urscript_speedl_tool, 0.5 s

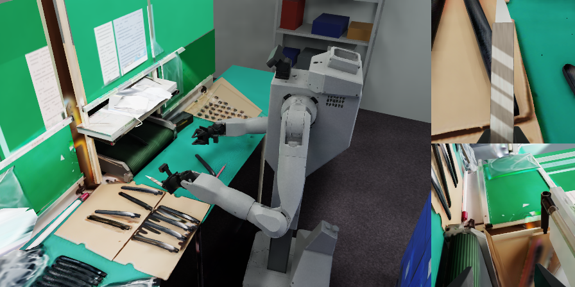R -123 1187 1766, -65 -9 -75, -5 -99 16, 40. L -253 1236 1436, -62 61 49, 56 -8 82, 14. Base. Camera 1338, 0 56 83, 100 0 0

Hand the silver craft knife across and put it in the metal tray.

speedl(in_tool([-0.006, 0.003, 0.075, 0.19, 0.32, -0.38]), a=5) # right
rq_move(143) # right
speedl(in_tool([0.014, 0.144, 0.009, 0.00, 0.10, -0.06]), a=5) # left
rq_move(255) # left
set_base([0.000, 0.000, 0.000])
